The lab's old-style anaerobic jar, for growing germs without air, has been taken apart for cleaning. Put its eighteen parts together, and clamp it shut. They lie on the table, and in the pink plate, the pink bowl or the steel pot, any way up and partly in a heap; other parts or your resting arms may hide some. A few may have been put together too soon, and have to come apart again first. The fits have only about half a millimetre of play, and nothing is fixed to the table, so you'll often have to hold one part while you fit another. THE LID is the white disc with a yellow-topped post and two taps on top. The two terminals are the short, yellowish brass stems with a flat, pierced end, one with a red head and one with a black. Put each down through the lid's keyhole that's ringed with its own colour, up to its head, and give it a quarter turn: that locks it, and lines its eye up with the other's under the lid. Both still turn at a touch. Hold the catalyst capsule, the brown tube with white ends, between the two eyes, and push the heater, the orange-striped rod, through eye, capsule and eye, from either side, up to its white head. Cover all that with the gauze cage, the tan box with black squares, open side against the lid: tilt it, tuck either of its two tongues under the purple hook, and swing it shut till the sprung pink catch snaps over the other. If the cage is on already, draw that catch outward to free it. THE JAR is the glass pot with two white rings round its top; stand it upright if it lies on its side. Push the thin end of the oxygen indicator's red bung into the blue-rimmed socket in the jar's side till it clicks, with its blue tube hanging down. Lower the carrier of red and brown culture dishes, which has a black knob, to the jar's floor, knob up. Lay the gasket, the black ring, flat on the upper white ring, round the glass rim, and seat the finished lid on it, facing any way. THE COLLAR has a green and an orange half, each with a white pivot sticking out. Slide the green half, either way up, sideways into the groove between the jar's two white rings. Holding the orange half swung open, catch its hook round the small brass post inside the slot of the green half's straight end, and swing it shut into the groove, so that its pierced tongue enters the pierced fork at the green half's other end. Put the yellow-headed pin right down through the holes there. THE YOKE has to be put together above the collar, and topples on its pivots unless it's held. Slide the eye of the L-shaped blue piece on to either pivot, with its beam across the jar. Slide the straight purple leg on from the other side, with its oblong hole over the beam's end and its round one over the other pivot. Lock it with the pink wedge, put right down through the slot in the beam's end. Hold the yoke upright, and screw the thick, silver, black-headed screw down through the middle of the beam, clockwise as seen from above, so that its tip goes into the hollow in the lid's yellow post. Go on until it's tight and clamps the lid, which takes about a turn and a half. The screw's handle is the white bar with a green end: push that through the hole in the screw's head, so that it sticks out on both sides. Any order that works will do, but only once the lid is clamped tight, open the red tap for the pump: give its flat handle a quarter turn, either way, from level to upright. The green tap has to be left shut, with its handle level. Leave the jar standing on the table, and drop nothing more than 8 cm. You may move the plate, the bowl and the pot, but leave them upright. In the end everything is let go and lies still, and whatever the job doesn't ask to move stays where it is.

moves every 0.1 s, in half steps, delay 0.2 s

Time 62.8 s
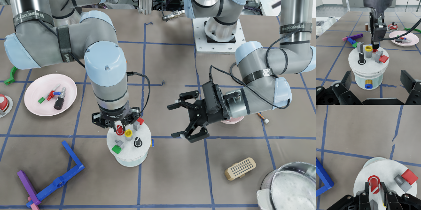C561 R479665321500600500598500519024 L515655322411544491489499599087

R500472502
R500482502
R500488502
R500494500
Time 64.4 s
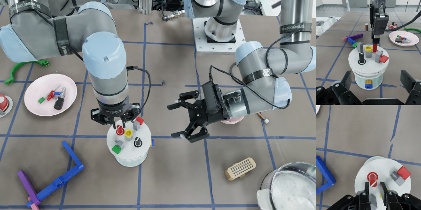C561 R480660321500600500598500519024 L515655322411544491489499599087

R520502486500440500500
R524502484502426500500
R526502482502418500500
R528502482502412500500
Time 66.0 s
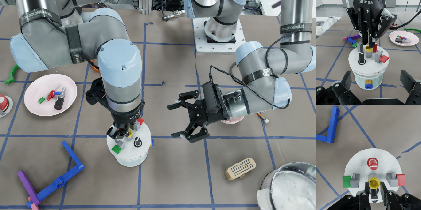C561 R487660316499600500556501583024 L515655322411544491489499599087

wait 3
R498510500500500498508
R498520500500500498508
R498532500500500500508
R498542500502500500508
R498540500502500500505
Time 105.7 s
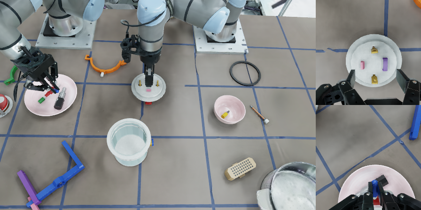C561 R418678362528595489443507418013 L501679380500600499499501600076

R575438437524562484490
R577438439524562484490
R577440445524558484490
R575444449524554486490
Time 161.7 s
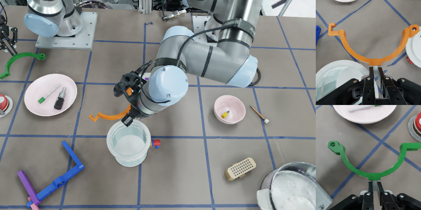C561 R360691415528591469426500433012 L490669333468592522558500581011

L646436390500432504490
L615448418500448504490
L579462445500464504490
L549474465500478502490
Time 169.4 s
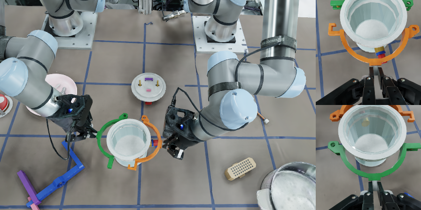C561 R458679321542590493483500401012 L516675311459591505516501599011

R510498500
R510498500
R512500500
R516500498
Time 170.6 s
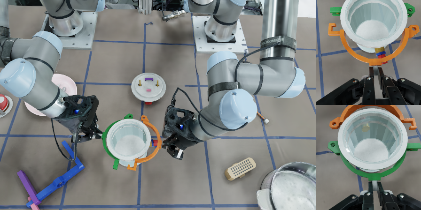C561 R462678320542590493483500401012 L515675311459591505516501599011

R510500500
R510500500
R510500500
R510500498
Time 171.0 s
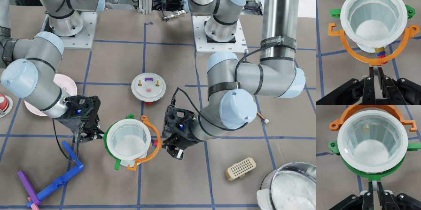C561 R463678320542590493483500401012 L515675311459591505516501599011

R510500498
R508500498
R508500498
R508500500
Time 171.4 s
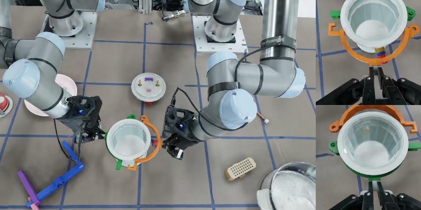C561 R464678320542590493483500401012 L515675311459591505516501599011

R508502500
R508502500
R506502500
hold
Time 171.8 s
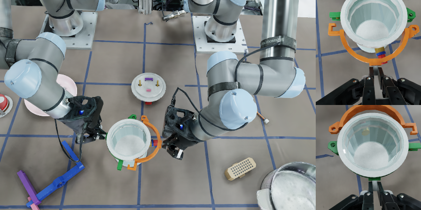C561 R465678319542590493483500401012 L515675311459591505516501599011

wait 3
L510480498
L528440496
L536418495
L532426493
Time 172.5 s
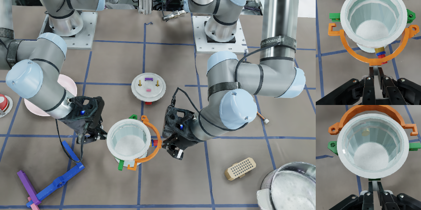C561 R466679319542590493483500401012 L516675311459591505516501599011

L524446496
L514468498
L508482498
L504490500
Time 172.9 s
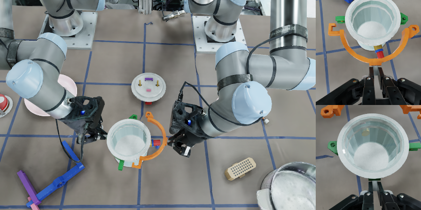C561 R466679319542591493483500401012 L519667311459591506516501599011

L502494500
hold
hold
hold
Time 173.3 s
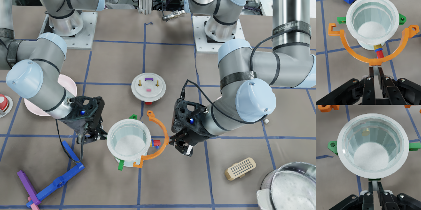C561 R466679319542591493483500401012 L520665311459591505516501599011

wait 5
L498504494502504500490
L496508474502514500490
L493516446502530498490
L491526418500548498490
L488538398500564498490
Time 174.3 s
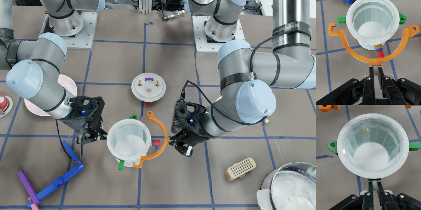C561 R466679319542591493483500401012 L520665310459591506518501598011

L486550390500576498490
L484558392500580500490
L484562406502580502490
L485558426502570504490
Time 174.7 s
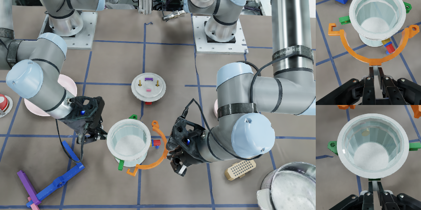C561 R466679319542591493483500401012 L519669298463591516540501592011

L489548448502556504490
L491532468502536502490
L496520482502522502490
L498510492500512500490
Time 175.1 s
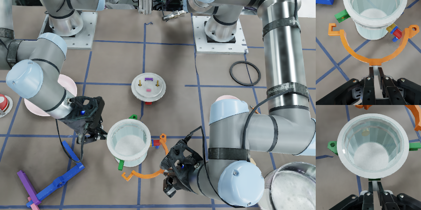C561 R466679319542591493483500401012 L517676289468591526565501576011

L500506496
hold
hold
hold
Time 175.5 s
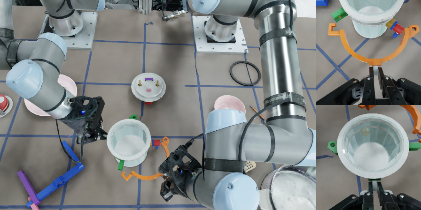C561 R466679319542591493483500401012 L517678287470591529570501571011

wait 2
L498498502
L496498504
L494498506
L492498508
L490496508502498502490
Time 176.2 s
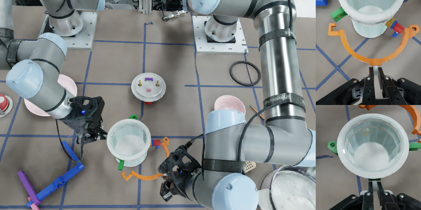C561 R466679319542591493483500401012 L517678287470591529571501570011

L490494508
L490494508
L492496508
L494496506
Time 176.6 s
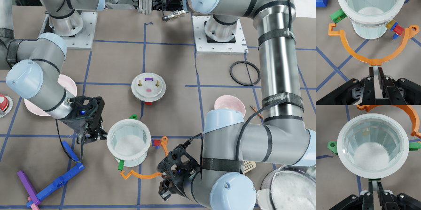C561 R466679319542591493483500401012 L516678288470591530571501571011

L496496504
L494496504
L494498504
L492496506
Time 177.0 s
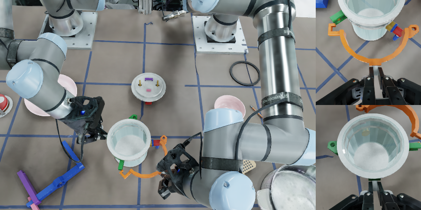C561 R466679319542591493483500401012 L515678289469590530570500571011

L492496506
L490498508
L490498510
L488498514
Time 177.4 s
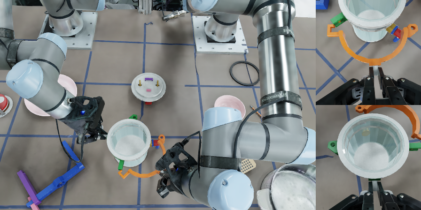C561 R466679319542591493483500401012 L514678289469590530570501571011

L484498516
L486498518
L490498518
L496500518
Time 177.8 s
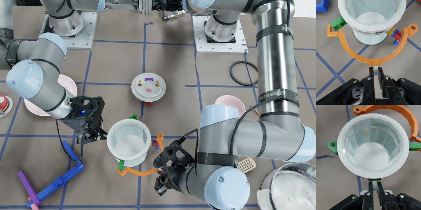C561 R466679319542590493483500401012 L513678291469590530570501571011

L502500518
L504500520498494500490
L506500520498488500490
L506500518500486500490
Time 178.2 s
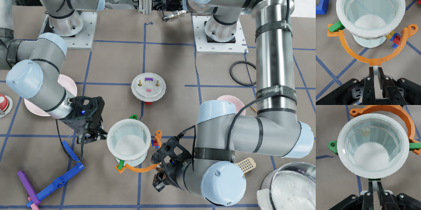C561 R466679319542590493483500401012 L512678293469590530570501571011

L506500518500484500490
L506500518500484498490
L504500516500484498490
L504500516498484498490
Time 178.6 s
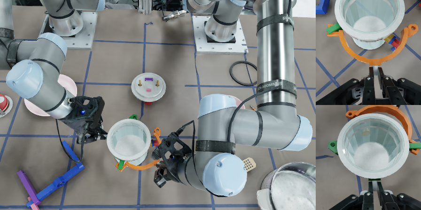C561 R466679319542590493483500401012 L512678296468590528567501574011

L504498514498484500490
L504498512498486500490
L504498510498486500490
L504498510498488500490
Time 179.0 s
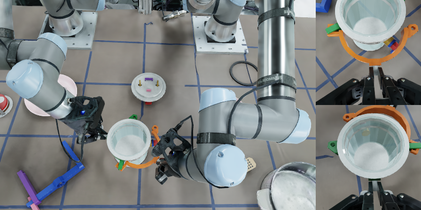C561 R466679319542590493483500401012 L512678298466591525562501579011

L504498506498490500490
L504498506498492500490
L502498504498492500490
L502498504498492500490
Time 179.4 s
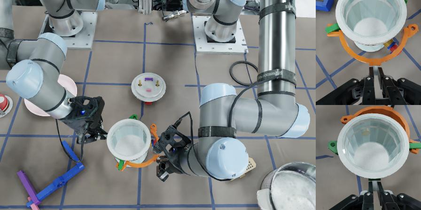C561 R466679319542590493483500401012 L512678300465591523558502581011

L502498504498492500490
L502498506498492500490
L502498506498492500490
L502498504
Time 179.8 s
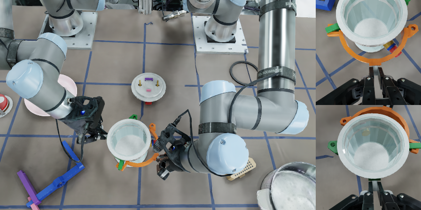C561 R466679319542590493483500401012 L512678300464591522556502583011

L502498504
L502498504500494500490
L502498504500494500490
L502498504500492500490
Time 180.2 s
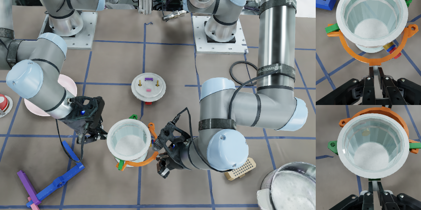C561 R466679319542590493483500401012 L511678301464591520553502585011

L502498504500492500490
L504498502500494500490
hold
L504498498
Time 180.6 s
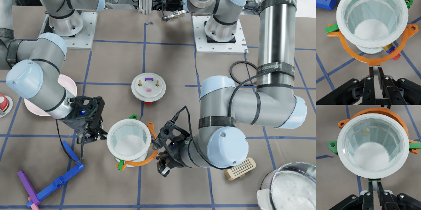C561 R466679319542590493483500401012 L511678302463591519551502586011

L504498498
hold
hold
hold
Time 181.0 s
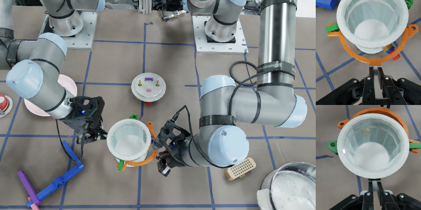C561 R466679319542590493483500401012 L512678302463591519550502587011

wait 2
L500500502500498498490
L498500506
L498500510500494498490
L496500514502492498490
L496500516502490498490
L496500514504492500490
L496502512506492500490
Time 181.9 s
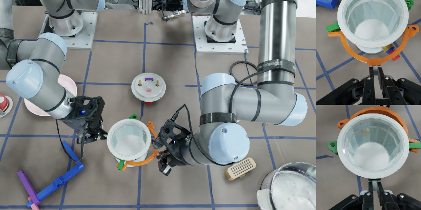C561 R466679319542590493483500401012 L512677303463591518548502588011

L496502510506494500490
L494502510506492502490
L494502512504492502490
L494502512504492502490
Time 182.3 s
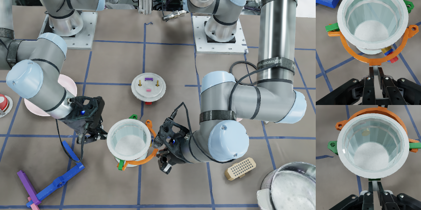C561 R466679319542590493483500401012 L512677304463591518545500589011

L494502512502490500490
L494500514500490500490
L494500514500488500490
L492500518500486500490
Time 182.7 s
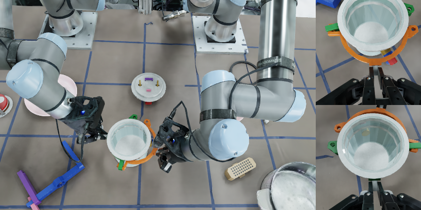C561 R466679319542590493483500401012 L511677305462591518542499591011

L490500518498484500490
L492500516498486500490
L490502516498486500490
L490502514500488500490
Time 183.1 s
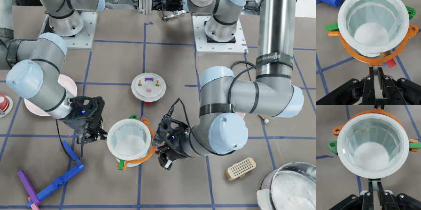C561 R466679319542590493483500401012 L511677307461591516536500593011

L490502514500488500490
L492502512500490500490
L492502512500490500490
L492502512500490500490
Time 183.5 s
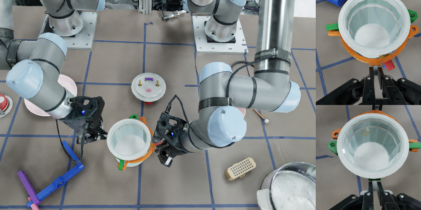C561 R466679319542590493483500401012 L510677308460591513531500595011

L490500512500492500490
L490500512500492500490
L492500510500492500490
L492500510500494500490
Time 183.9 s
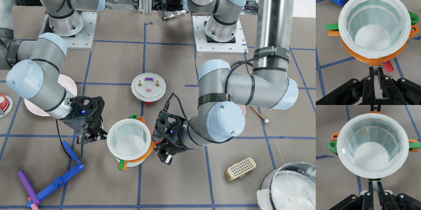C561 R466679319542590493483500401012 L509677309460591511527500596011

L492500510500494500490
L492502510500494500490
L490502510500494502490
L490502510500492502490
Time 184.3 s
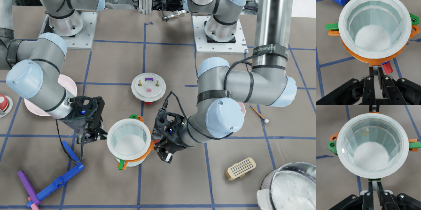C561 R466679319542591493483500401012 L509677310460591509524500597011

L492502510500494502490
L492500510500494500490
L492500510500494500490
L492500510500494500490
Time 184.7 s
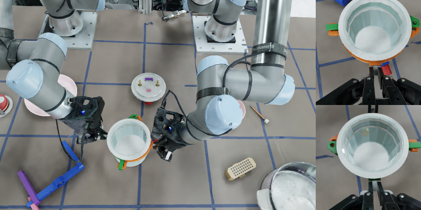C561 R466679319542591493483500401012 L508677311459591508521501598011

L492500508500494500490
L494500508
L494500506
L496500504
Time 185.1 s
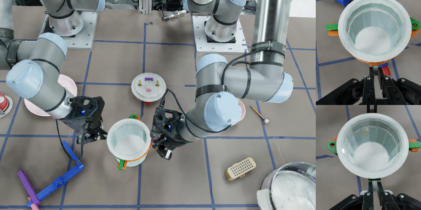C561 R466679319542591493483500401012 L508677312459591507518501598011

L496500504
L496502502
L496502502
hold
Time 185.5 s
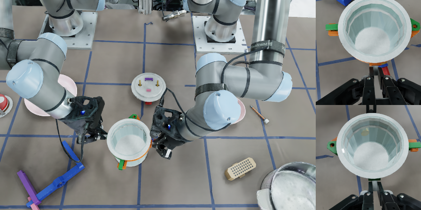C561 R466679319542591493483500401012 L508677312459591506517501599011

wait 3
L502500496502504500490
L504500492502508500490
L508500486502512500490
L512500482502518500490
L516500478500520500490
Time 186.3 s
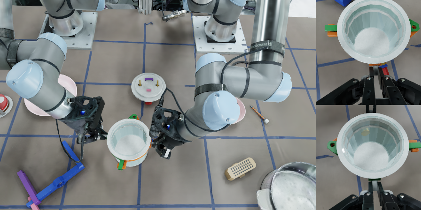C561 R466679319542591493483500401012 L507677312459591507518500598011

L516498476500522500490
L516498478500518500490
L516500478500518500490
L514500480500516500490
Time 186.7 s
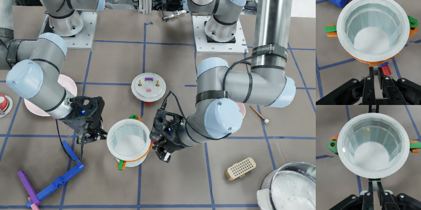C561 R466679319542591493483500401012 L508677310459591511526500596011

L514500480500516500490
L512500484500512500490
L512500484500512498490
L510500484500510498490
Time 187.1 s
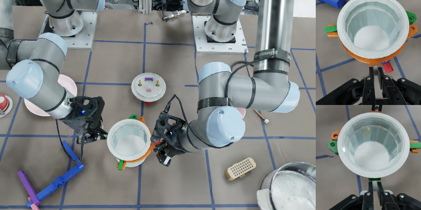C561 R466679319542591493483500401012 L509677308460591514533500594011

L510500484500510498490
L510500484498510498490
L510500486498510498490
L510500488498510500490
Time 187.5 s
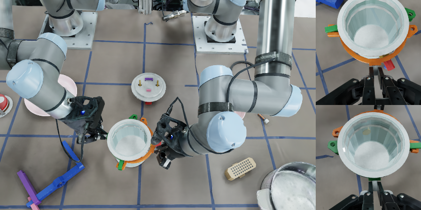C561 R466679319542591493483500401012 L510677307461591516537500593011

L508500488500508500490
L508500488500508500490
L508500488500508498490
L508500488500508498490
